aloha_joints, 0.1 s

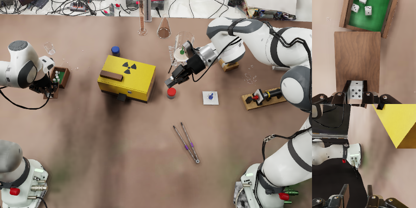R joints 19 15 5 -125 71 104 -51, 360 -99 249, -49 80 -36, 21 -30 -93, 31. L joints -3 1 -4 -156 1 153 -14, 382 486 77, -7 1 -100, 11 -99 -1, 20. Camera -198 -30 1184, 44 -1 -90, 2 -100 2
[-0.059, 0.012, -0.061, -2.717, 0.018, 2.668, -0.242, 0.23, 0.340, 0.260, 0.095, -2.174, 1.245, 1.808, -0.897, 0.36]

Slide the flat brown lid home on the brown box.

[-0.059, 0.012, -0.061, -2.717, 0.018, 2.668, -0.242, 0.00, 0.321, 0.259, 0.059, -2.133, 1.071, 1.763, -0.881, 0.42]
